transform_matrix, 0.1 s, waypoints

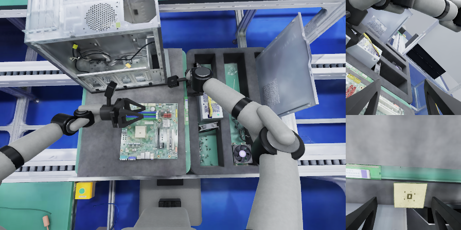R 561 -123 15, -1 0 -100, 100 6 -1, 65. L 415 77 166, 0 -100 0, -72 0 70, 53. Base. Camera 260 -39 770, 23 1 -97, -1 -100 -1
right matrix: -0.064 0.998 -0.008 0.561 0.998 0.064 -0.003 -0.123 -0.003 -0.009 -1.000 0.015; gripper: 0.065
left matrix: 0.698 -0.716 -0.004 0.415 -0.003 0.002 -1.000 0.077 0.716 0.698 -0.001 0.166; gripper: 0.053
base: 0.000 0.000 0.000

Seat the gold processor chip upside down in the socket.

right matrix: -0.052 0.999 -0.012 0.561 0.999 0.052 -0.007 -0.122 -0.007 -0.012 -1.000 0.007; gripper: 0.066
left matrix: 0.688 -0.726 -0.006 0.415 -0.003 0.005 -1.000 0.077 0.726 0.688 0.001 0.166; gripper: 0.054
base: 0.000 0.000 0.001
